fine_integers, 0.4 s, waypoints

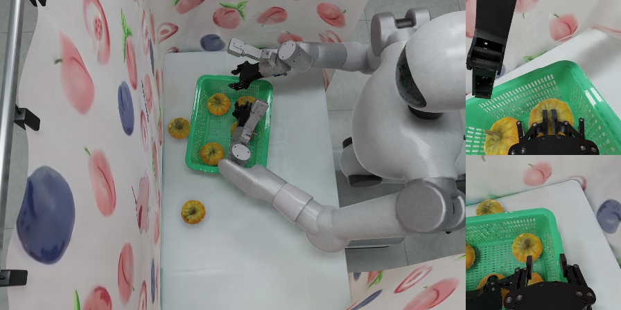R 402 -280 163, 66 -17 -73, -24 -97 1, 44. L 358 -216 85, -21 -88 -42, -90 35 -27, 6. Camera 438 336 1294, -1 -30 -95, -100 5 0
40187,-28008,16260,28135,-3442,11121,4354,35843,-21573,8501,10671,-18857,10110,573

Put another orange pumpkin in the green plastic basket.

40260,-28003,16244,28147,-3603,11127,4435,35900,-21617,7952,10660,-18875,10133,1597
